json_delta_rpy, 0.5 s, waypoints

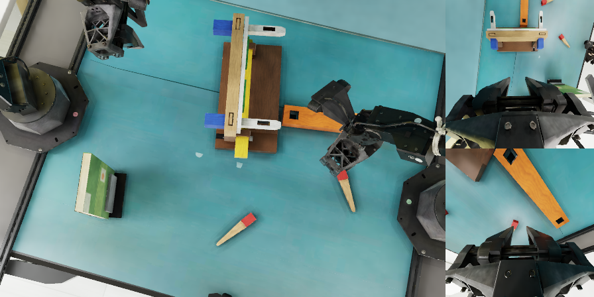R 63 -222 74, 0 -2 -100, 81 -58 1, 31. L 119 214 283, 8 -44 -89, -98 -17 0, 37. Camera -206 -21 979, 23 6 -97, 26 -97 0

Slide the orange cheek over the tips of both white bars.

{"right": {"position": {"x": 70.6, "y": 19.4, "z": -2.0}, "rotation": {"roll": 0.7, "pitch": -0.3, "yaw": 35.2}, "grip": 0.50}, "left": {"rotation": {"roll": -0.1, "pitch": 0.0, "yaw": 0.0}, "grip": 0.59}}
